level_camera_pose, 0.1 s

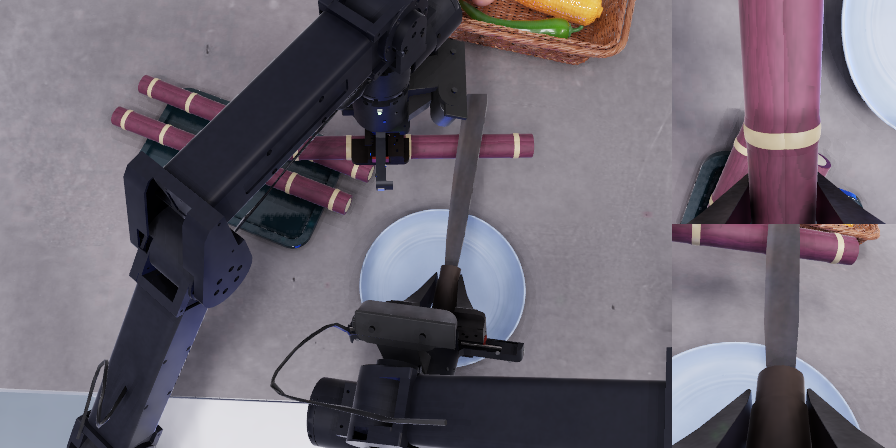R 66 721 208, 28 42 86, 95 -23 -20, 26. L -3 731 377, -1 100 -1, -1 -1 -100, 28. Camera 852, -7 93 36, 100 7 0
R516680302528542586595477480026 L499683344499600499499499400028

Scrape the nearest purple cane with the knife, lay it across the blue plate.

R525682300543546578590475465000 L499683345498600500499500400000
